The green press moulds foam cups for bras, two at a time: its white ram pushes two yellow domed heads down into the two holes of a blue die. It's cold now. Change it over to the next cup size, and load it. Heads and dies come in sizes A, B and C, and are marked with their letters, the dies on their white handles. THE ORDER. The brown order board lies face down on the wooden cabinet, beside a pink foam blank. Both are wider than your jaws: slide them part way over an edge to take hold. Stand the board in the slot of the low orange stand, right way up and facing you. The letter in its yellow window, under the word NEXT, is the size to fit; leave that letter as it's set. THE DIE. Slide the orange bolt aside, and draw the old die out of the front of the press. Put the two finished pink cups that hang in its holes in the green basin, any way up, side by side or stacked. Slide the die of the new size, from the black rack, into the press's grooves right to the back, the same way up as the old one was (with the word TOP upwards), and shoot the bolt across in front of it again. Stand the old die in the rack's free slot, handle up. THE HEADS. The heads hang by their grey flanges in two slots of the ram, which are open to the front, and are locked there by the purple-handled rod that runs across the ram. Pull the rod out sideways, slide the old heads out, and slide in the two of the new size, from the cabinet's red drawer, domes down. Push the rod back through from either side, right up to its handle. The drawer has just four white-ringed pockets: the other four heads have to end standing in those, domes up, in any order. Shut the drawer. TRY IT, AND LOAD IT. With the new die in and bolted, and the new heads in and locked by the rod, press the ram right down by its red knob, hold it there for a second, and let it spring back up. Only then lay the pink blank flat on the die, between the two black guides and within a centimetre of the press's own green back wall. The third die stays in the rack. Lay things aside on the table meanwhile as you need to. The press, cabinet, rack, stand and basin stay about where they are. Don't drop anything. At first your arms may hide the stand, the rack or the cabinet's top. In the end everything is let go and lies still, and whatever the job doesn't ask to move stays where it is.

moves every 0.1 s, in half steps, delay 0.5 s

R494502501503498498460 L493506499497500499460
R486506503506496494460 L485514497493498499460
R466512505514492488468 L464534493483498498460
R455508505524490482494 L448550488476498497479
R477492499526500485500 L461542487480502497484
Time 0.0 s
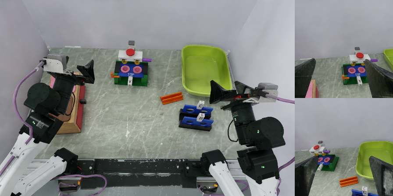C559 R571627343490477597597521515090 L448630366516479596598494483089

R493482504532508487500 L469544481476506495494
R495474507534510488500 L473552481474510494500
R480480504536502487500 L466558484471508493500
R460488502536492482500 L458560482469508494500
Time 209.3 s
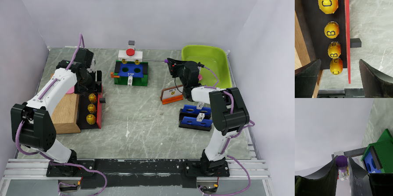C559 R540693422482523596499597477016 L443701374501593537600497504070

L473488513512492509500
L473488513512492509500
L473488513512492509500
L473488513512492509500
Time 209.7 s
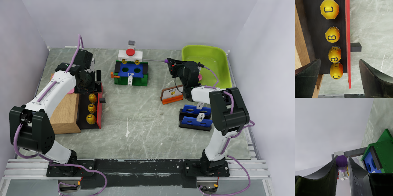C559 R540693422482523596499597477016 L443701376501591542600497504070

L473488513512492509500
L475488512512492509500
L475488512512492509500
L476490511512492509500
L479492507509494509500
L479492507508494507500
L481492506508494507500
L481492506508494507500
L482492505508494507500
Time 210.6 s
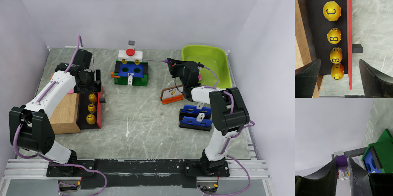C559 R540693422482523596499597477016 L442701377500590543600498505070

L482492505508494507500
L482492505508494507500
L482492505508494507500
L482492505508494507500
L485494506507496505500
L490496506505496504500
L493500504
L497502502
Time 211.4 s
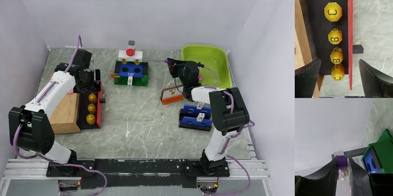C559 R540693422482523596499597477016 L442700377499590544600498506070

hold
hold
hold
hold
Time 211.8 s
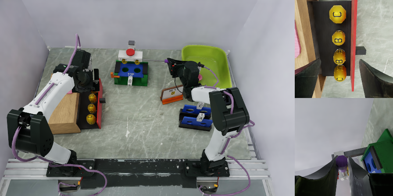C559 R540693422482523596499597477016 L440699378496588547600500507070

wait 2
L499504503496500500500
L499506503492500498500
L498510505480500497500
L499514507468502495500
L503516510454504491500
L505518502446506489500
L506520490439508486500
L507520480435508486500
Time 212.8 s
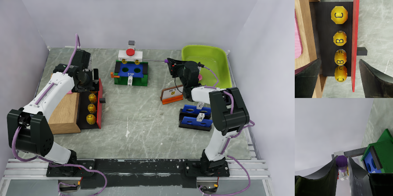C559 R540693422482523596499597477016 L439700378495589546600501509070

L508520473434508484500
L509520470434508484500
L507524464441508485500
L510524460452506488500
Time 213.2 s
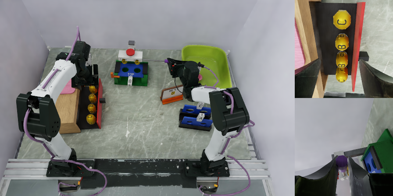C559 R540693422482523596499597477016 L438702384496595532599501510070

L512520459461506487500
L513508465472504490500
L511504475481504490479
L509506479485504490479
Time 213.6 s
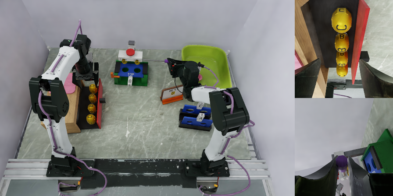C559 R540693422482523596499597477016 L437706387500600508600499509070

L510512481486504492485
L510518481486502492500
L511516478484502493500
L511518478484502493500
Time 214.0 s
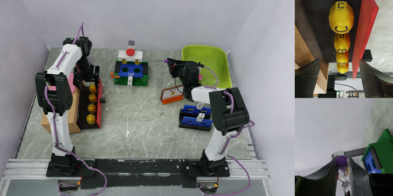C559 R540693422482523596499597477016 L437710385502600494600499508064

L510518481486502492500
L510518481486502492500
L510516481486502492500
L510514481487502493500
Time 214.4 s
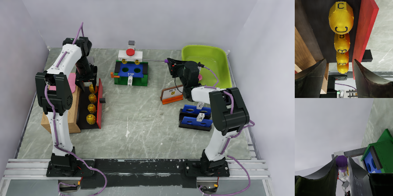C559 R540693422482523596499597477016 L437710385502600494600498508049

L510512481487502493500
L510512481487502493500
L511510483487502493500
L511510483487502493500
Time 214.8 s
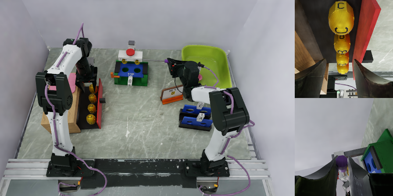C559 R540693422482523596499597477016 L437711385502600493600498508049

L510510481487502493500
L510510481487502493500
L510510481487502493500
L511510483487502493500
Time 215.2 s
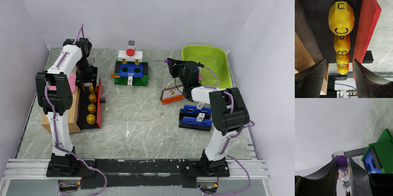C559 R540693422482523596499597477016 L437711385503600493600498508049

L511510483487502493500
L510510481487502493500
L508506482487502493500
L508506482490502494500
L506506483488502495500
L506506483488502495500
L507504484490502494500
L507504484490502494500
L507502484490502494500
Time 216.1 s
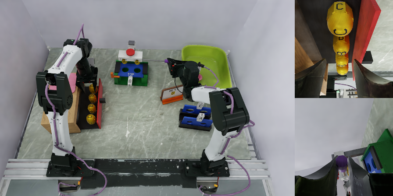C559 R540693422482523596499597477016 L437712384503600492600497508049

L507502484490502494500
L506504483491502496500
L506504483491502496500
L506504483491502496500
L506502485491502496500
L506502485491502496500
L506502485491502496500
L507502487491502496500
L505502488491502496500
L505502488491500496500
L506502490494500497500
L506500490494500497500
L505500488494500497500
L505500488494500497500
L505500488494500497500
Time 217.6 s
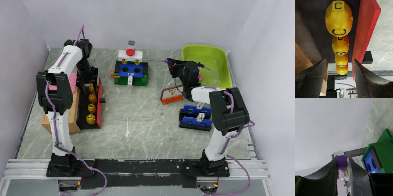C559 R540693422482523596499597477016 L437712384504600491600497507049

L505498488492500498500
L504500486492500498500
L505500488492500498500
L506500490494500497500
L506500490494500497500
L505500488494500497500
L505500488494500497500
L505500488494500497500
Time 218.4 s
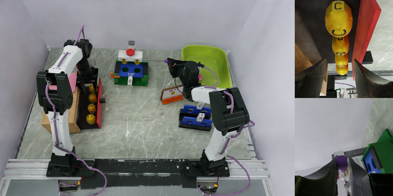C559 R540693422482523596499597477016 L437713384504599491600497507049

L505500488492500498500
L505498488492500498500
L503500489494500497500
L504500491494500497500
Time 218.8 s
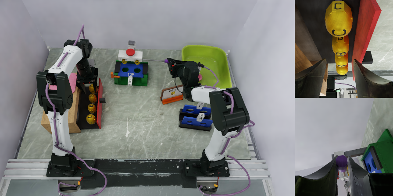C559 R540693422482523596499597477016 L437713384504599491600497507049

L504500491494500497500
L504500491495500498500
L502500492495500498500
L502500492495500498500
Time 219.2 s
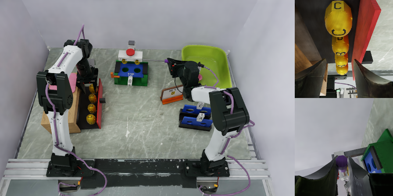C559 R540693422482523596499597477016 L438713384505599490600496508049

L502500492495500498500
L501504490495500498500
L503508489495500498500
L502522487495500498500
L504534486
L504540491
L505538502
L507532508
L505528509
L504526507
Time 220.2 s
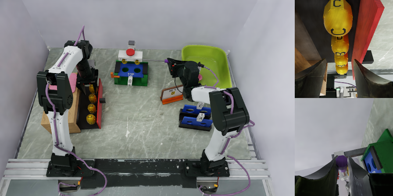C559 R540693422482523596499597477016 L438714382505599488600496508049

L504524507
L504522507
L503522505
L503524505
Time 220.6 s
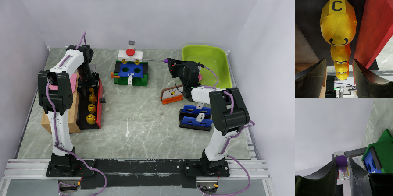C559 R540693422482523596499597477016 L438720380505599486600496508049

L504520503
L504516503
L504510503
L504510503
